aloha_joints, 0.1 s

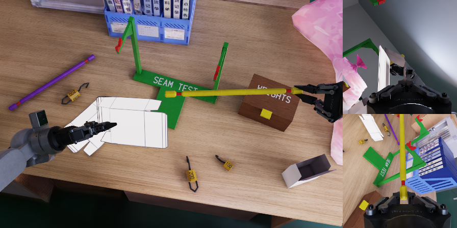R joints 57 23 -95 94 35 20 -44, 558 -215 329, 42 71 -57, 68 17 71, 15. L joints 53 -23 20 -80 -108 13 84, 411 215 242, 26 -86 43, -63 19 76, 2. Camera 92 -6 1163, 38 8 -92, 21 -98 0
[0.931, -0.406, 0.349, -1.391, -1.878, 0.225, 1.464, 0.02, 0.993, 0.396, -1.655, 1.635, 0.610, 0.355, -0.760, 0.15]

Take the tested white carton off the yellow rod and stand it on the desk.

[0.847, -0.436, 0.534, -1.388, -1.993, 0.427, 1.447, 0.00, 0.993, 0.396, -1.656, 1.635, 0.610, 0.355, -0.760, 0.00]
